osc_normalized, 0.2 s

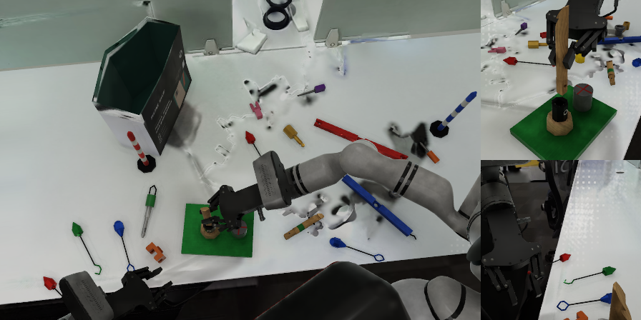R 336 -19 150, 31 81 -50, 93 -37 -1, 15. L 289 129 116, 6 -78 -62, -100 -7 0, 30. Camera 124 49 1017, 30 -20 -93, -57 -82 0

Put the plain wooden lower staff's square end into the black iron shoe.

[0.013, 0.004, -0.028, 0.000, -0.012, -0.021, 1.00, 0.000, 0.000, 0.000, 0.000, 0.000, 0.000, 0.02]
